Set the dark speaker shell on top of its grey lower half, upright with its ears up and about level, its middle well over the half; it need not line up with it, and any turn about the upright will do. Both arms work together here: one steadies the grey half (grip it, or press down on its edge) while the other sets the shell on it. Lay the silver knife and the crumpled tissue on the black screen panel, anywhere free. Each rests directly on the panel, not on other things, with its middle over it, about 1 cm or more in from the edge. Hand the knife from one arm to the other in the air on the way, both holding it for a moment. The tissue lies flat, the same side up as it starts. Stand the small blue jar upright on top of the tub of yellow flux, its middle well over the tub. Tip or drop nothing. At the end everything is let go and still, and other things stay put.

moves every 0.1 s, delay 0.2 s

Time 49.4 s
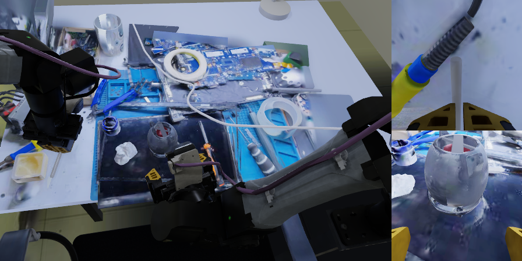C557 R493637317462539584591499542079 L430642325490599490599510494001

L501508499
L501507499
L503502499499500500506
L504496499
L507487499
L510478499
L516471496500494499500
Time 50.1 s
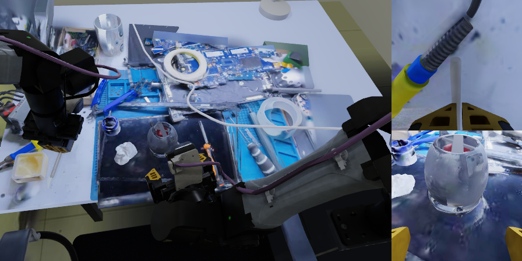C557 R493637317462539584591499542079 L430642325490599491599510494000

L519466491499488499500
R499494496 L523470484498481499500
R499488492 L525474480498477498500
R496480482 L525478479497474497500
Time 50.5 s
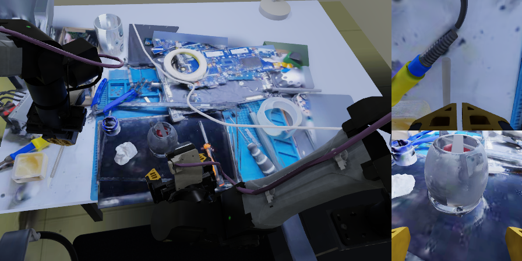C557 R493637317462539584591499542079 L434638327492599493600508501000

R492470473499499502500 L525479479498472497500
R480461470497496503500 L524477483498473496500
R473458472495493502500 L523476484499476496500
R469460476493491500500 L521475486499478496500
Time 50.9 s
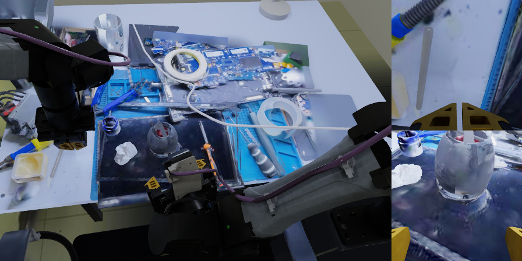C557 R493636311462541583590495544079 L441635323495599491597507524000

R467465476492488498495 L520475487500479496500
R468470475492487496495 L520475488500481496500
R470474475492486495492 L519475488500484496500
R474476478493487496492 L518474490501486495500
